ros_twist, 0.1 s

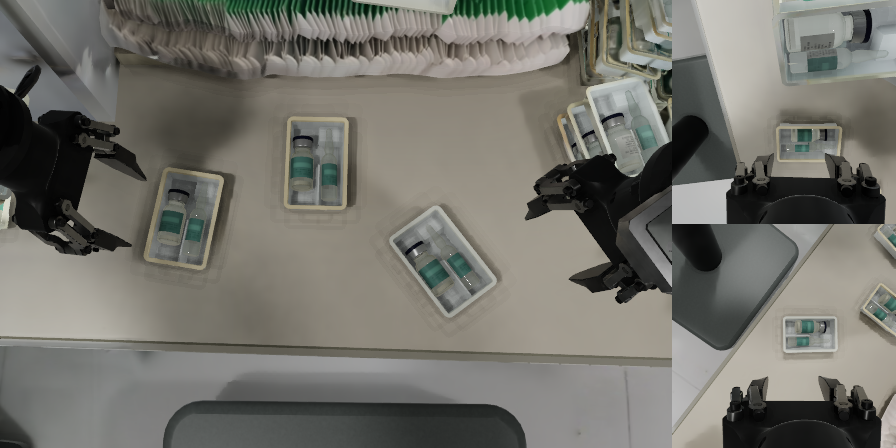R 412 -170 136, 5 17 -98, 80 59 14, 60. L 448 183 99, -4 -29 -95, 99 -15 1, 60. Camera 288 -3 714, 23 1 -97, 1 -100 -1

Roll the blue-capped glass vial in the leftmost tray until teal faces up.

right_twist: {linear: {x: 0.000, y: 0.000, z: 0.000}, angular: {x: 0.00, y: 0.00, z: 0.00}}
right_gripper: {position: 0.060}
left_twist: {linear: {x: -0.062, y: 0.051, z: 0.077}, angular: {x: 0.00, y: 0.00, z: 0.00}}
left_gripper: {position: 0.060}
